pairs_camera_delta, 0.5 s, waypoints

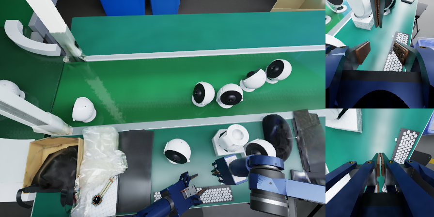R 208 252 646, -4 41 91, 29 88 -39, 3. L 138 289 631, 66 1 75, 41 83 -37, 50. Camera 780, 1 -40 -92

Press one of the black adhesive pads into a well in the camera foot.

R: position x=+52 y=-86 z=-34 rotation rx=-0.5 ry=+0.0 rz=-0.2 grip=-2 | L: position x=+65 y=-99 z=-7 rotation rx=+0.7 ry=+1.2 rz=-3.6 grip=+10
